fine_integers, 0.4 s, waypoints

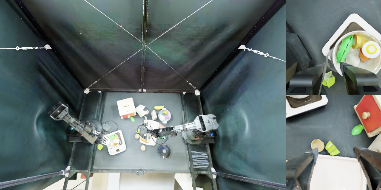R -6 4 143, 20 68 -71, 98 -9 18, 62. L -66 303 132, 20 -10 -97, -50 -87 -2, 24. Camera -206 11 1261, 43 -1 -90, 1 -100 2
-610,368,14323,-18563,-18168,-9384,6240,-6590,30271,13248,29778,-7931,3460,2418

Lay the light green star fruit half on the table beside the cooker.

-668,399,14362,-18556,-18151,-9377,6240,-6702,29629,13699,29627,-7871,3337,2542
